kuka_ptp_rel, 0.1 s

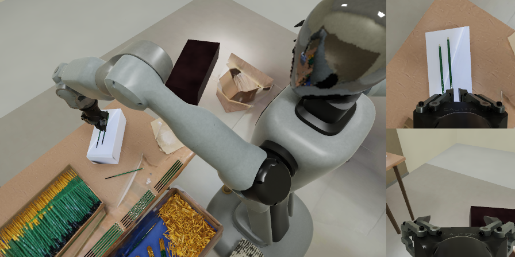R joints -124 38 108 93 43 -21 -73, 304 -559 412, 71 40 -57, 50 -87 1, 101. L joints 110 76 -28 -70 -101 26 51, 568 335 332, 1 0 -100, -77 -64 -1, 11. Camera -23 452 1163, 36 -37 -86, -72 -69 0

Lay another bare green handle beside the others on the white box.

L: PTP_REL {A1 -2.08, A2 -0.71, A3 0.69, A4 -3.38, A5 1.49, A6 -2.01, A7 -0.84}
L: GRIP(10.1)
